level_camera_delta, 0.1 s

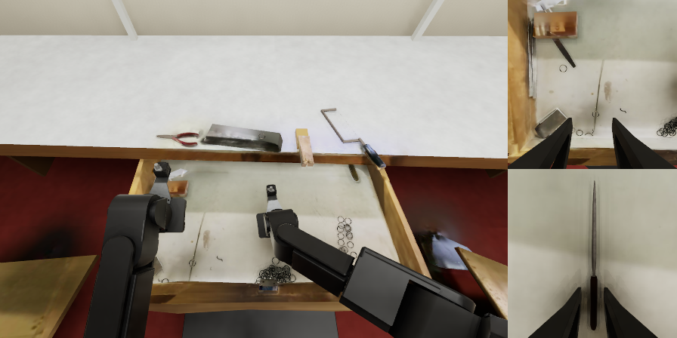R 59 689 197, -3 97 26, 99 0 14, 23. L -188 514 163, 0 96 26, 100 0 0, 41. Base. Camera 710, 0 87 49, 100 0 0

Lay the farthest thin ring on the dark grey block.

R502497497498501500501 L504503500499504498499
